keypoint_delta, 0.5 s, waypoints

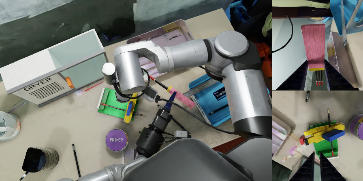R -36 846 208, 1 100 0, -43 0 -90, 14. L 142 824 191, 53 0 85, 0 100 0, 40. Camera 982, 0 97 25, 100 0 0

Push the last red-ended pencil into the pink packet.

R450556455491500500504500504 L500500500500460500500540500
